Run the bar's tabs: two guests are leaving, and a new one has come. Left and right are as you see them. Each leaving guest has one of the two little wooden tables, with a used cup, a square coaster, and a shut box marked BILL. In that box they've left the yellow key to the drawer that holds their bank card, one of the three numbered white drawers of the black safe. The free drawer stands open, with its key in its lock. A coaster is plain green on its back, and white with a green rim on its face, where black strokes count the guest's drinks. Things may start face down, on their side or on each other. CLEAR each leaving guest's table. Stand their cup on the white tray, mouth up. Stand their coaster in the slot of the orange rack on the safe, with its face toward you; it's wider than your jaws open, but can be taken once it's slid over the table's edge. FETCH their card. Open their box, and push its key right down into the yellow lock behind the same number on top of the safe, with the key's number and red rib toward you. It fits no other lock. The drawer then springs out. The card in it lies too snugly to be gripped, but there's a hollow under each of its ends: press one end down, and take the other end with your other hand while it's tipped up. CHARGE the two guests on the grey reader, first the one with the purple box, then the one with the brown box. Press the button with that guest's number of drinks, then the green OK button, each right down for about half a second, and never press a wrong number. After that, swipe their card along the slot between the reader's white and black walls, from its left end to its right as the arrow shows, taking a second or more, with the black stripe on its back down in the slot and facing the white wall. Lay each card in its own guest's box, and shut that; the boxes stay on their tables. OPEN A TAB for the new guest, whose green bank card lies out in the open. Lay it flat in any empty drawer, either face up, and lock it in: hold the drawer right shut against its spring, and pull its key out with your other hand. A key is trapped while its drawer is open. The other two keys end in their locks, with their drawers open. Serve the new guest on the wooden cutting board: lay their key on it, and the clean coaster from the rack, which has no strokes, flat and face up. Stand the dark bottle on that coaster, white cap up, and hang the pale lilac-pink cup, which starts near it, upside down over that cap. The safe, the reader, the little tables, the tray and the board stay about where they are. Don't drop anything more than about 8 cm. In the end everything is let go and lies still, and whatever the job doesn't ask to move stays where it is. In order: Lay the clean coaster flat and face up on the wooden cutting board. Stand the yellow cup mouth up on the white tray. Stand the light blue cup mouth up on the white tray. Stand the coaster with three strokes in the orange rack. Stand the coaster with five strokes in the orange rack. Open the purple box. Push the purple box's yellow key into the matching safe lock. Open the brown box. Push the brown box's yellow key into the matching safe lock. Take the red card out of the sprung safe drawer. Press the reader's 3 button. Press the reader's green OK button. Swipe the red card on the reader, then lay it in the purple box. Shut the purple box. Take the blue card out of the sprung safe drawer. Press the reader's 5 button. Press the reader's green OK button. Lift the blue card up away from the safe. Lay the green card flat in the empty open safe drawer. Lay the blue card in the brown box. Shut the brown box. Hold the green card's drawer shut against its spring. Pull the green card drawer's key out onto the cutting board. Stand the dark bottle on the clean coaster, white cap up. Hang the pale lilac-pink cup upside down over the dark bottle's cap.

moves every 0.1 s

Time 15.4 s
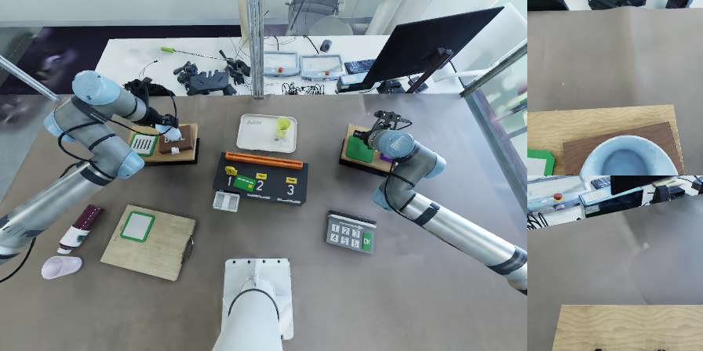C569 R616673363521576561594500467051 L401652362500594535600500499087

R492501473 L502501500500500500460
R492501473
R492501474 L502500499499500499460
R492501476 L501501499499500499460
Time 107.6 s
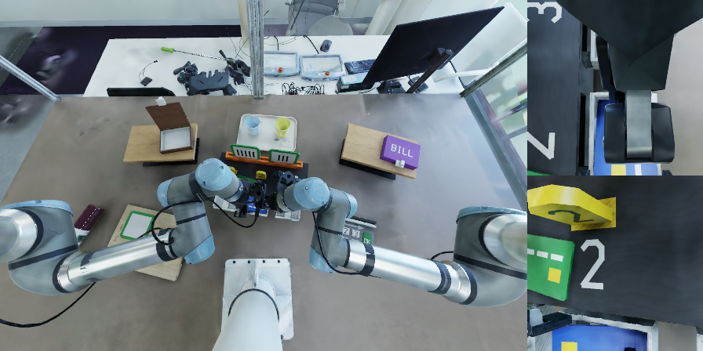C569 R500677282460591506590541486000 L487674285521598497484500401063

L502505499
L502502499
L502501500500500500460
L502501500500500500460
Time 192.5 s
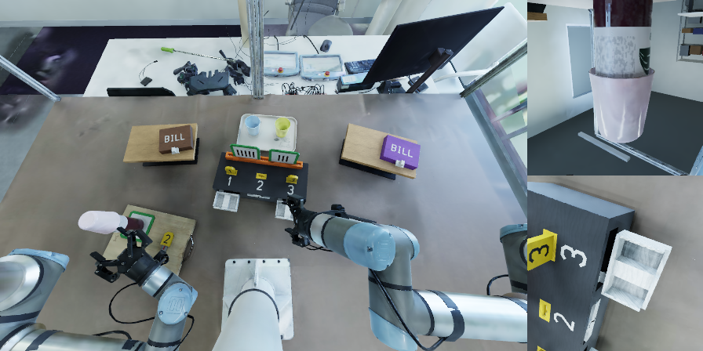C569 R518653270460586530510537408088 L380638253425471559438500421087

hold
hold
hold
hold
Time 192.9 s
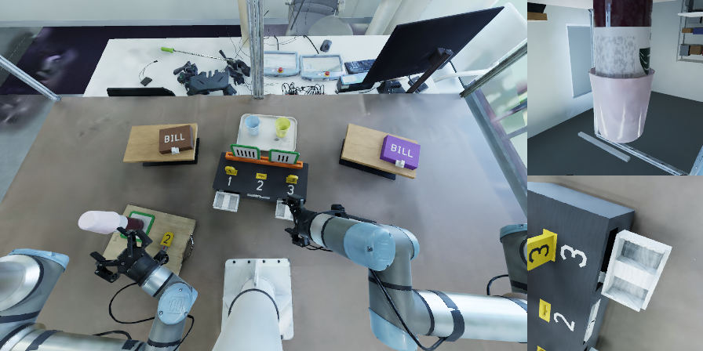C569 R518653270460586530510537408088 L380638253425471559438500421087

done
